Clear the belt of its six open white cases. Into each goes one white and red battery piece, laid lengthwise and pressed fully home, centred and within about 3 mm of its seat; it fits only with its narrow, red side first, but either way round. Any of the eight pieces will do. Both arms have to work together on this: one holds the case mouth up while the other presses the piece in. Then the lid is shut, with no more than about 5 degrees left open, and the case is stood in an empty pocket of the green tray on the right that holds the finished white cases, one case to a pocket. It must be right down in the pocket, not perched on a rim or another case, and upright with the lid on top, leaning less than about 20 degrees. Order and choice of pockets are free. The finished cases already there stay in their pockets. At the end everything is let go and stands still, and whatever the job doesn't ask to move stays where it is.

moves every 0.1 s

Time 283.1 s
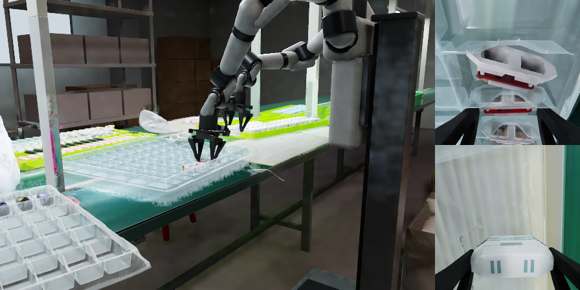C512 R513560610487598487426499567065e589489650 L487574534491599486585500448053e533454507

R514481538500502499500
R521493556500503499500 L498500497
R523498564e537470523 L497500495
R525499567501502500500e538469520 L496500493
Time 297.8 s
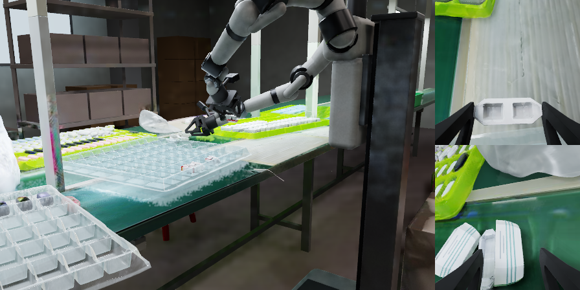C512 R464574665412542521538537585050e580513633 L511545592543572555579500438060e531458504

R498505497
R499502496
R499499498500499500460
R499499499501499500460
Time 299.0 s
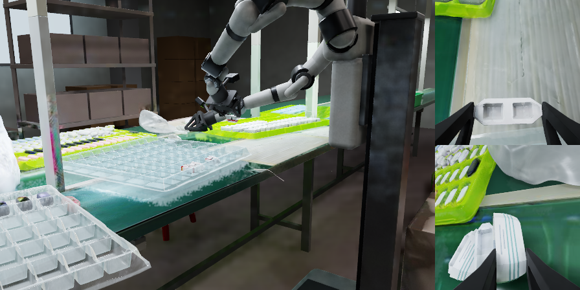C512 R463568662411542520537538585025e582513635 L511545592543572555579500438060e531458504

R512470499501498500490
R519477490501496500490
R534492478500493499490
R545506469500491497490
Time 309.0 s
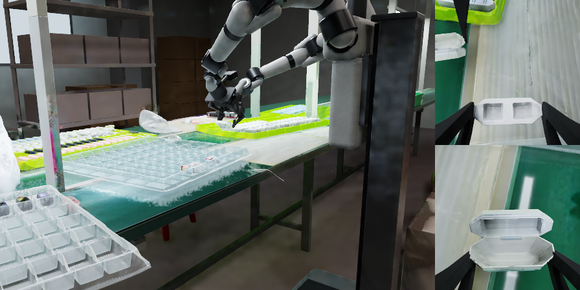C512 R506561634466576445411492545063e604483660 L511541602543572555579499439060e528459508

R524499503478512509490 L506472566500504500490
R524499503478512508490 L512485555
R523499503478512508490 L518492550
R525500496485508506490 L520503537
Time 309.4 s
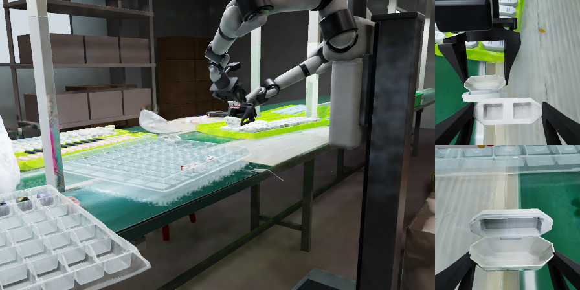C512 R515559634449552432419498559063e617489665 L516535623545572553577498436060e522461520

R526502490492505503490 L516509526
R516500491497502501490 L508517513
R504499499 L503523504
R500500502 L500518500
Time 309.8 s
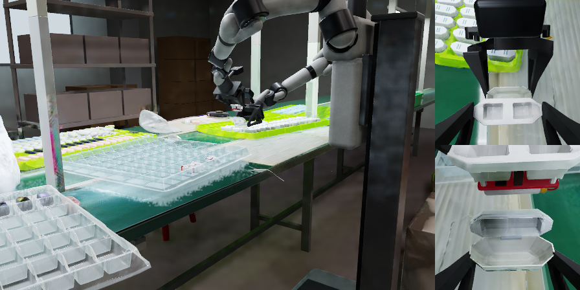C512 R520559631447548430421500561063e623489665 L518539628544572553578499437060e520464524

R500500502 L503508501
R500500503 L503503502
R499500502 L502502501
L502502500
L501502500
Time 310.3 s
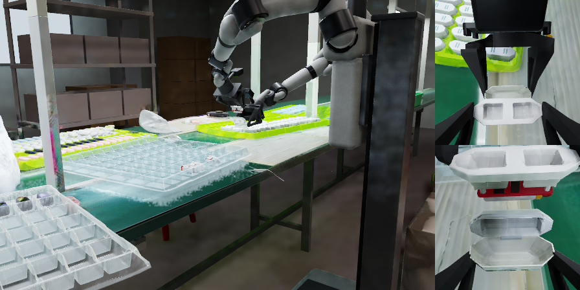C512 R520559631446548431421500561063e623489666 L518541628544572553578498437060e520465524

L502503500
L502502500
L501501500
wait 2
L505503506500500499490
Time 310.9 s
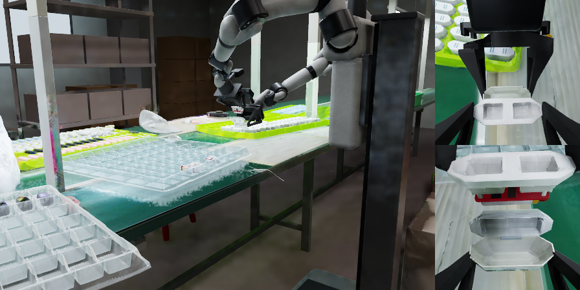C512 R520559631446548431421500561063e623489666 L518541628545572553577499437060e520466525

L511505512
L511508512500501499490
L507510508
L501513502
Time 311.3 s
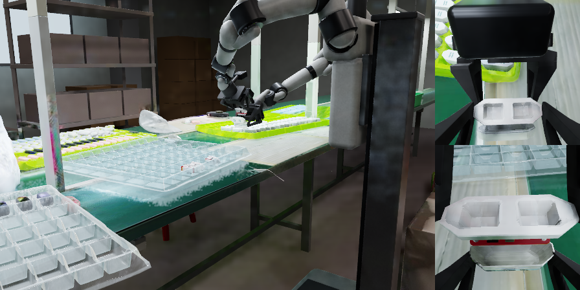C512 R520559631446548431421500561063e623489665 L522544632546571553576498436060e519468528

L499512500
L499513499
L499512500
L500508500
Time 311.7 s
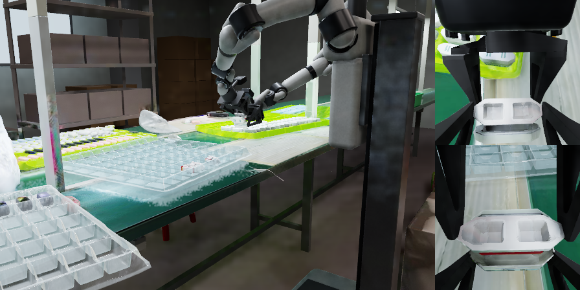C512 R520559631446548431421500561063e623489665 L522549632546572553577498436060e518471529

L500506500
L500506500
L500507500
L500507500
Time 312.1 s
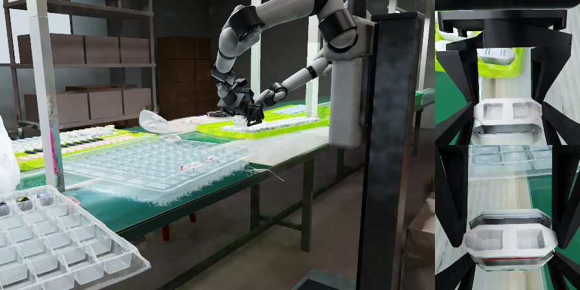C512 R520559631446548431421500561063e623489665 L522551632546572553577498436060e518472529

L500507500
L500507500
L500504500
L499502500
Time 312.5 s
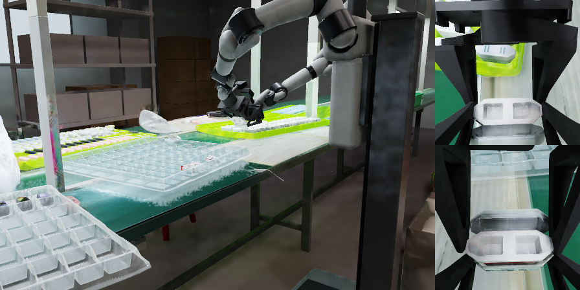C512 R520559631446548431421500561063e623489665 L522553632546572553577498436060e518474530

hold
hold
R501499500
R501500500
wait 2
L500500500499500499517
L500500500499500499517
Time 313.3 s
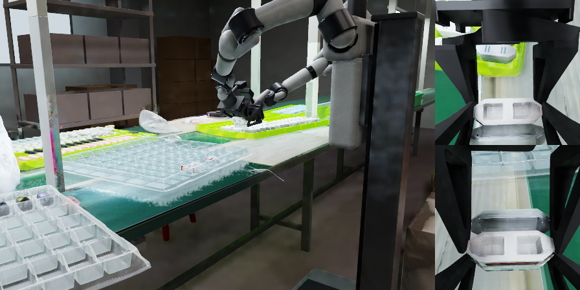C512 R520559631446548431421499561063e623489666 L522553632546572553577498436066e518474530

L500500500499500500516
hold
hold
hold
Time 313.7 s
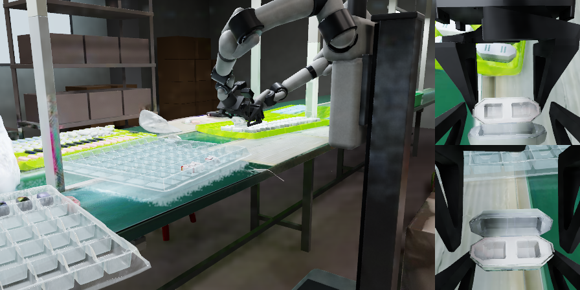C512 R520559631446548431421499561063e623489666 L521553632546572553577498436075e518474530

hold
L500496500500500500515
L501493500500500500515
L500492500500500500509
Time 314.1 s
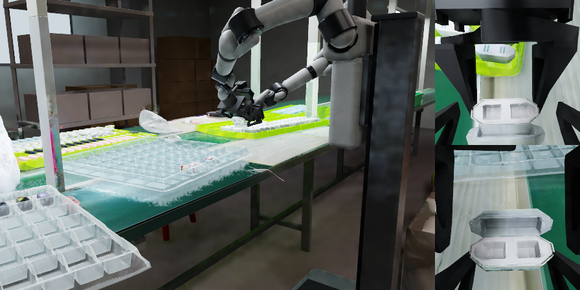C512 R520559631446548431421499561063e623489666 L522553632546572552577497436088e518474530

L501490501
L500491500
L500492499
L498495499
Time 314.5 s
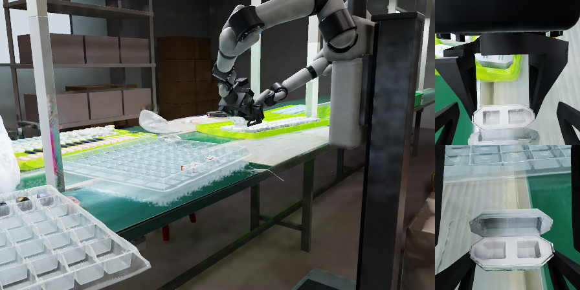C512 R520559631446548431421499561063e623489666 L523550633547572552576497436089e518472530

L498498498
L498499499
L498499499
L498499499
L498499499
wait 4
L505501494494503507500
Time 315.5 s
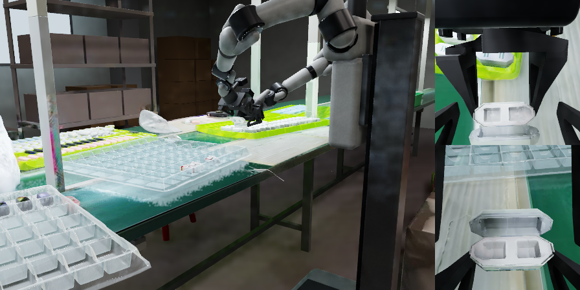C512 R520559631446548431421499561063e623489666 L522550632545573551577497436089e518471530

L510503489488506514500
L514502489485508518500
L513501492486508518500
L514501493487508517500
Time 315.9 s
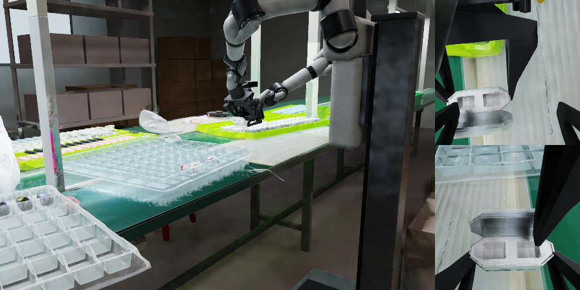C512 R520559631446548431421499561063e623489666 L526552626531590529571498430089e520463534

L513503492488507516500
L509508496493505511500
L505511501497504505500
L501513501
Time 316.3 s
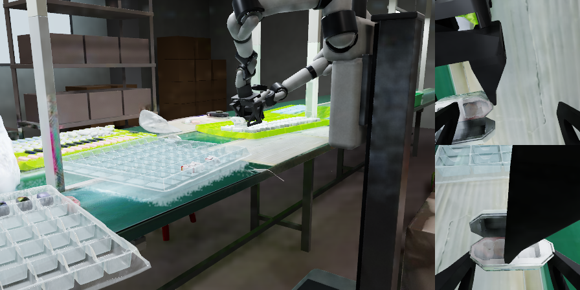C512 R520559631446548431421499561063e623489666 L530554624522596519567500426089e520461539

L500513500
L502510499
L502506500
L500494500
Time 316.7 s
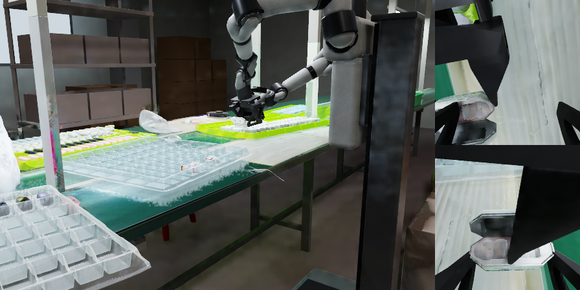C512 R520560631446548431421500561063e623489666 L530555624522596519567499426089e520461540

L500484499
L494481493
L489484488
L482492481
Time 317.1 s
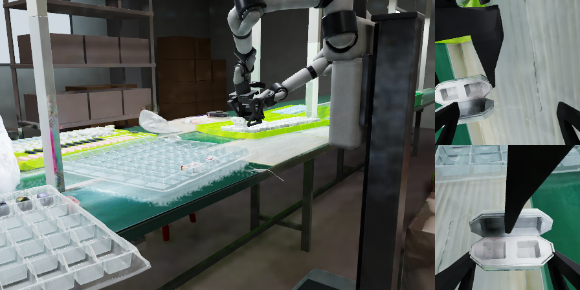C512 R520560631446548431421500561063e623489666 L527550621521596518567499426089e521457536

L482498478
L486507482
L492514489
L500514499
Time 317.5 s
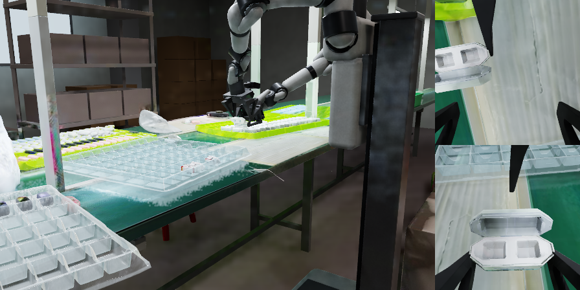C512 R520560631446548431421500561063e623489666 L522551615521596518567500426089e522456531

L505515503
L508507507
L508499509
L508496510
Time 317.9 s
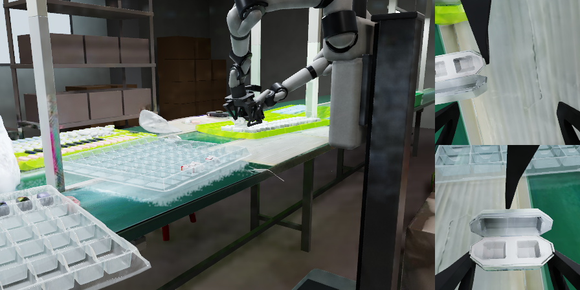C512 R520560631446548431421500561063e623489666 L524553616521596517567498426089e521458533

L509496511
L510495515
L513496518
L514498518
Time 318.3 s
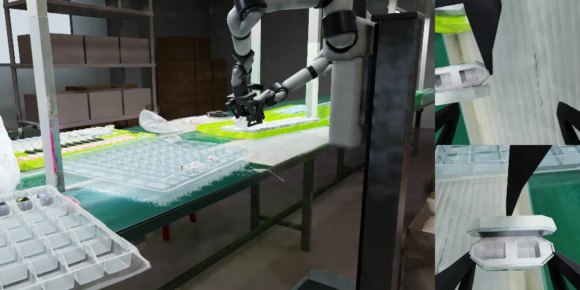C512 R521560632446548431421500562063e623489666 L526552620521596517567499426089e521458536

L513501516
L510504513
L507507510
L506509506
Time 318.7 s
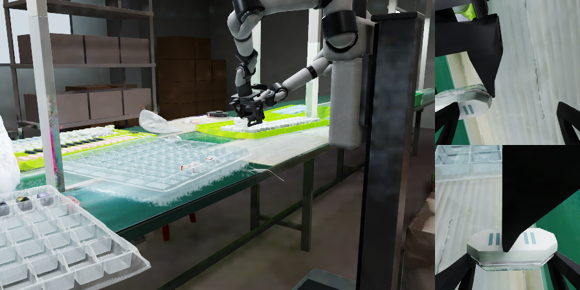C512 R521560632446548431421500562063e623489666 L530553623521596518566499425089e521460539

L502510504
L501508503
R500498499 L501506502
R500498498 L497491498
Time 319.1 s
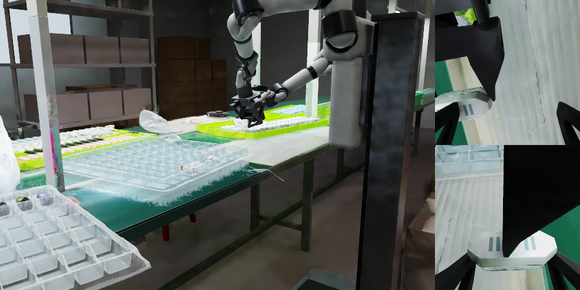C512 R521561632446549432422500562063e623489666 L530554624522596518566499425089e521460539

R499498498 L493478493
R499498499 L483471483
R500501504 L475471476
R514506490500502499490 L464480475
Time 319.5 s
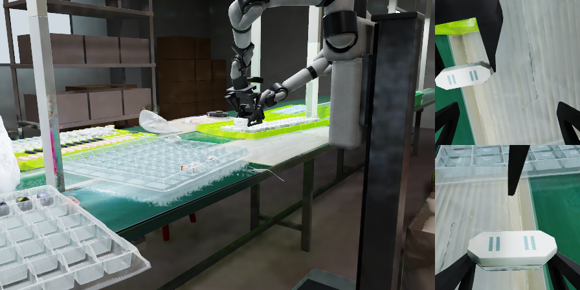C512 R521559630445547431421499562063e624489666 L524544617522596518566498425089e523454532

R528511476500504499490 L456487479
R538516467500504499490 L445498489
R538517471501505499490 L438503498
R534517474501505499490 L441509504502498501500
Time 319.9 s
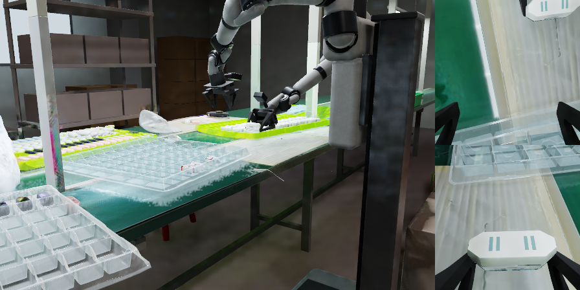C512 R533563617442547434425499566063e630488666 L500542612519596519568501427089e523454528

R531517474500504499490 L449514505502498500500
R520523485 L461514513504493501462
R512526493 L467514518506488502462
R504523500 L478515523509484504475
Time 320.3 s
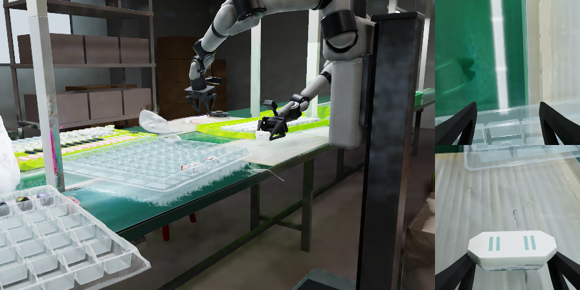C512 R540570612441548435426500568063e633491665 L485545615515596525575506434057e520460532

R501516499 L483515526511480505495
R499508499 L484515525511478505500
R500505499 L486514527511479505500
R500503499500501500520 L487514527511479505500
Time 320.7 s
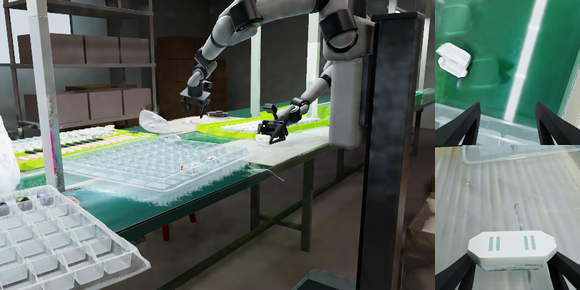C512 R540573612441548435426500568063e632494665 L476549624497591541590521462050e518466535

R500502500500501500520 L486515526511478505500
R501503500500500500519 L486515525511478505500
R501503500 L485516525511479505500
R501502500 L485516524511478505500
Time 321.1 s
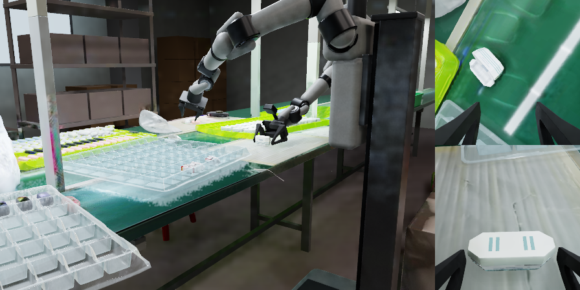C512 R540574612440547436427500568081e632494664 L467553635472581552594533499050e517478541

L486517524511478505500
L488517525511478504500
L488517525511478504500
L488517525510478504500
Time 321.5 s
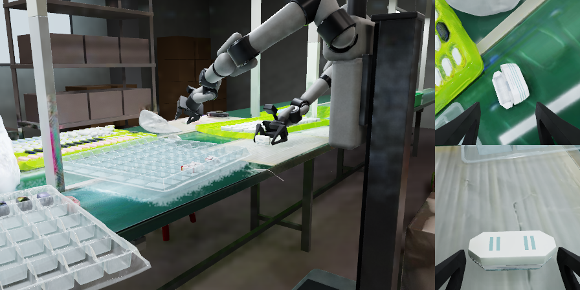C512 R540574612440548436427500568081e632494664 L459558643449570550586539534050e518491550

L489517526511479504500
L494520522509485503500e516534531
L498524517506490503500e517534524
L502520507503495501500
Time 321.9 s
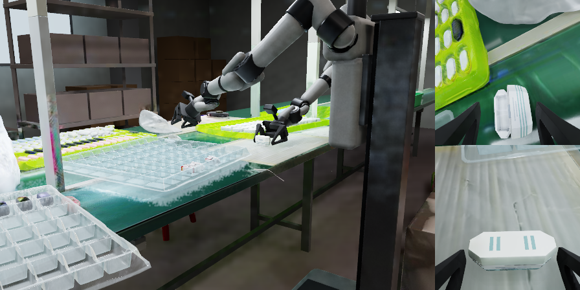C512 R540574612440548436427500568081e632494664 L454564650436562545575538554050e523502561

L506513503
L504502503
L501500502
L501500502
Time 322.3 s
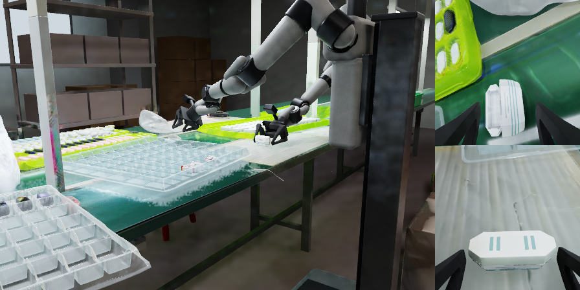C512 R540574612440548436427500568081e632494664 L455566650436563545575537555050e524504562

L501500502
hold
hold
hold
R500500500508500493500
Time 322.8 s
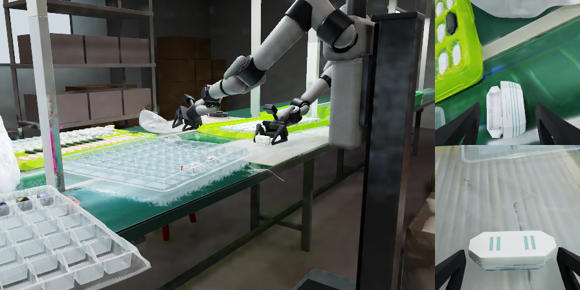C512 R541575612441550437427500568081e632493665 L455566650436562545575537555050e524504562

R500499500515500486500
R497493499518499483500
R496492501518500484500
R496491499519499484500
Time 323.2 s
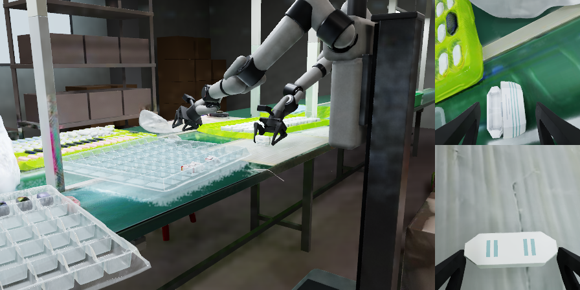C512 R541575613456576453427500568081e625485665 L455566650436562545575537555050e525505562

R497492497518499484500 Le503510498
R497492496518499484500 L497509499500496500500e508515506
R497492497518499484500 L495522497500491498500
R496492496518499484500 L498526498499494498500
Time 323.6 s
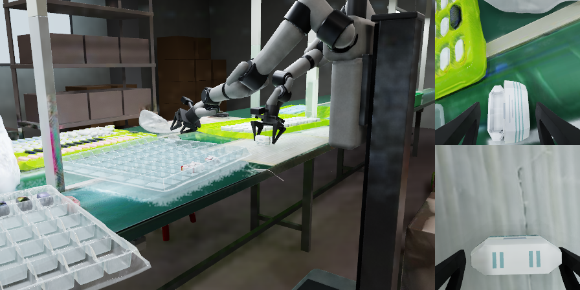C512 R542574612475593472427501568081e613482663 L453568649433561541571538559050e527508565

R495492497518499484500 L500520502
R497494498511499491500 L499512503
R497495496503499498500 L500511503e507508506
R500499501500500500460 L500506502e505508502
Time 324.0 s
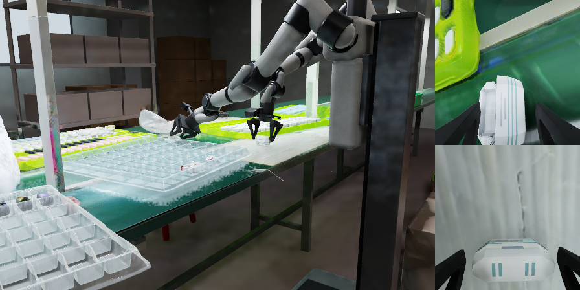C512 R540572611488598487426500567075e602482658 L452574649432562540570538561050e529509569

R501499502500500499460 L502506500
R500499501500500500460 L502503500
R500499502500500500460
R501499501500500500460
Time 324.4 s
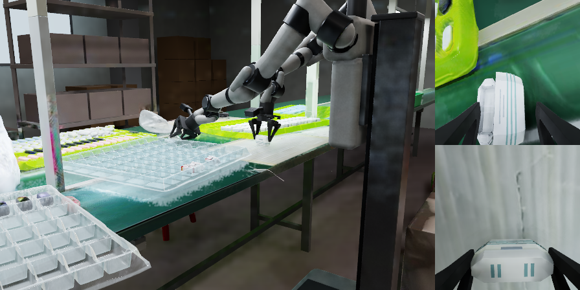C512 R540572611488598487426500567064e601481658 L452575649432562540570538561050e530510569

R500499501500500500460
L501501501500501500460
L501501500500500500460
L500501500500500500463
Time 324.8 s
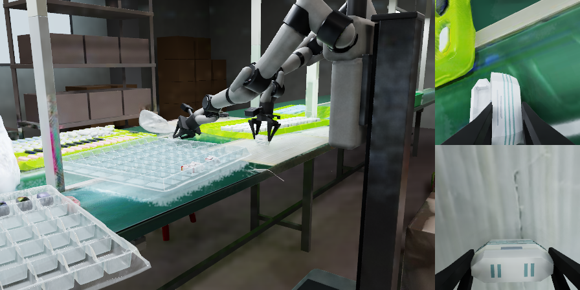C512 R540572612487598487426499567064e602481658 L453576650433562540570537560024e530511569

L500500499500500500477
L499500499500500500477
L499500499500500500477
R501490500
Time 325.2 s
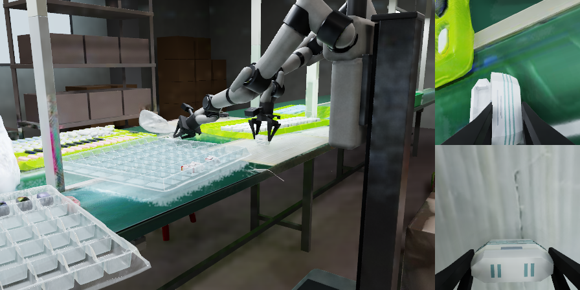C512 R540571612488598487426500567064e602480659 L453575650433562541571537560024e530511569

R501481500
R500469503 L500493499
R498463506 L500485500
R502470524 L499473499
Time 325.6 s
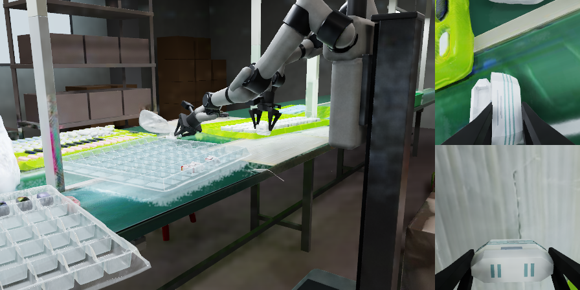C512 R540562612488598486426500567064e604475660 L454573651434562542571535560024e529511568

R505480539501502500490 L498466497e496507485
R508491558502503500490 L505463497e501515483
R510497565502502501490 L516470497
R511500571502503501490 L539494493498501500490
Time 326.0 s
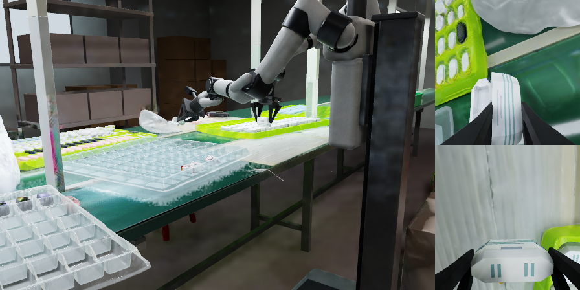C512 R544557633488598486427501568064e616463662 L459558652433561543572537560024e531518561

R511500571502503500490 L549502491
R511499569 L559506492499501499490
R511499568501502500490 L563507495
R512500568501503500490 L563503497500502499490
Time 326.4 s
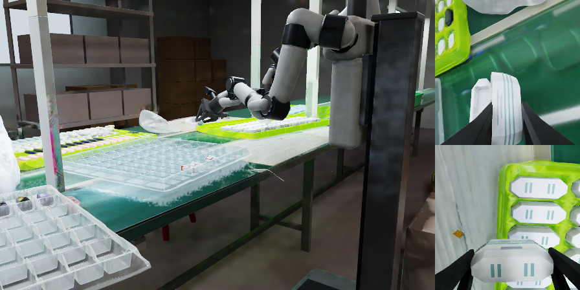C512 R548557659488598486429501570064e625459663 L480558648434562542572538558024e545534556

R512500568502503500490 L564505498500503499490
R511500566 L551508497
R511501565500502500490 L540512496
R513503565 L524519497
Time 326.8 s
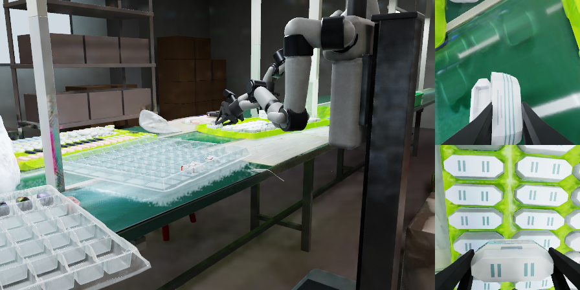C512 R551556686487598488430500572064e628460664 L499562647435562544574538556024e558542554

R513504565500502500490 L514523499501501500490
R513505563501502500490 L504525501
R513506562500502499490 L502527500e520507501
R509508554 L501525498e522507503
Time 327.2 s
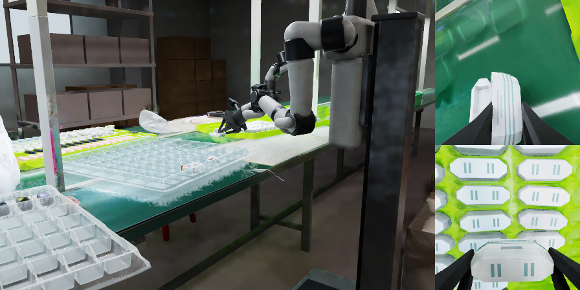C512 R557555714486598489433499574064e625465665 L501572647435562544574538555024e563545553

R507510549499501499490 L504519500
R505517531 L502506503
R502523516 L498500502
R498519502 L498498501500499500528e510501506
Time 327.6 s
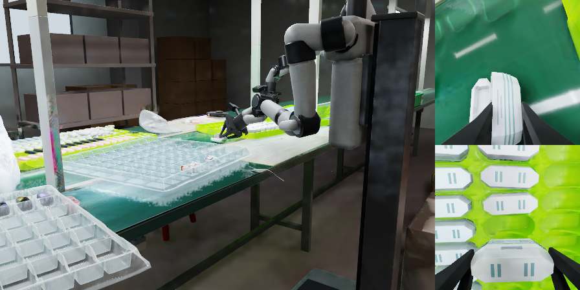C512 R560557728487599490434499575064e617473666 L502575647436562545574537555024e567546553

R495511496 L499498501500500500528e509501505
R498504497 L501499501501500499525
R498503497 L501500500500500500507
R498503498 L499498500
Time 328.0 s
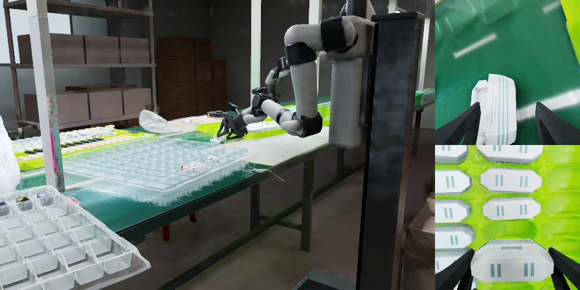C512 R559560727487598488434500575064e615474666 L502575648436562545575537556050e569546555

R499502499
R498501498
R499501499 L500489500
L500479500
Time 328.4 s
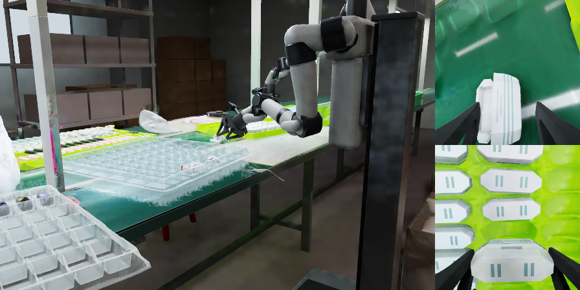C512 R559560727487598489434500575064e615474666 L501573647435563543574537556050e568546554

L500468498
L499463496499502500500e495498503
L494473475494506498492e482498483
L491487457491509496492
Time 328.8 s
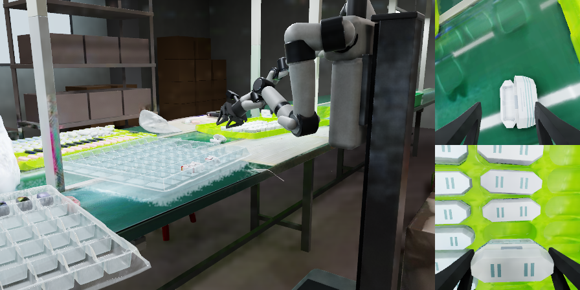C512 R559560727487599489434500575064e615474666 L501561641440566545578537551045e564545551

L486497441487511497495
L483502435485512496500
L481501433484512496500
L481500433485512497500
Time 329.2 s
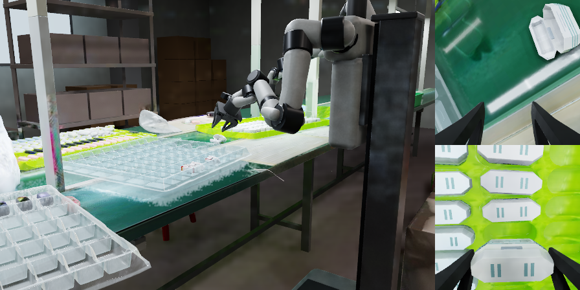C512 R559560727487598489434500575064e615474666 L496562617452578541588538530042e547536526

L484500433485512496500
L485501432484512496500
L486501434485513496500
L483501431484512497500
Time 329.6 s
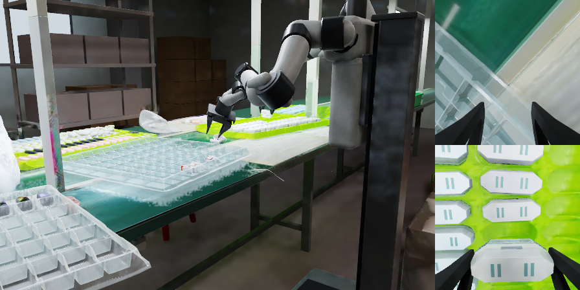C512 R559560727487598489434500575064e615474666 L492563591466588532594533507042e534512503

L479498429484512497500
L479498428483512498500
L490508428482513494500
L490510423481513493500e499381523
